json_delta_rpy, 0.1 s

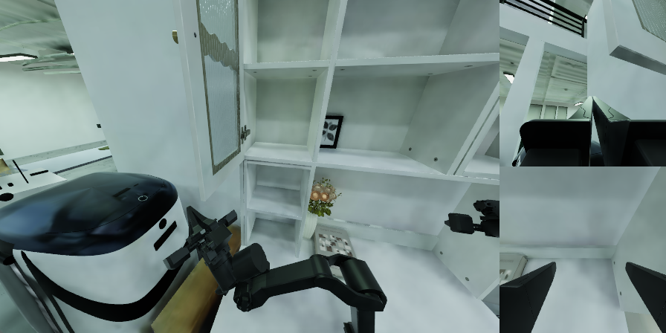R 354 -180 304, 79 1 -61, 1 -100 0, 86. L 9 703 461, 31 67 68, 90 -43 2, 0. Camera -260 478 718, 89 23 -39, 25 -97 1

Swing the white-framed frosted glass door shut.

{"left": {"position": {"x": -3.1, "y": 2.6, "z": 1.0}, "rotation": {"roll": 0.4, "pitch": -0.7, "yaw": -0.4}}}
